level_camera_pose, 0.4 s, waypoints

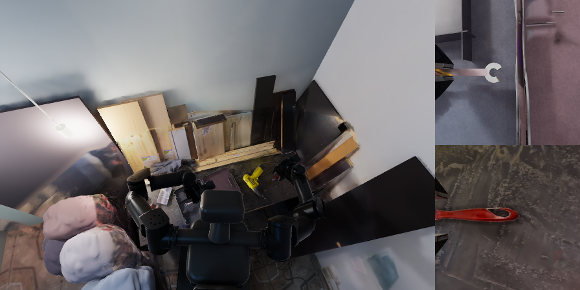R 436 1353 535, 0 100 0, 57 0 -82, 39. L -111 1344 365, 0 100 -1, 44 -1 -90, 8. Camera 1393, 2 87 50, 100 -2 0
R609838384500600500557500418039 L472836341500600499544499410008

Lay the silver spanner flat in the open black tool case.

R609840384500600500557500418038 L472838341500600500544500410000
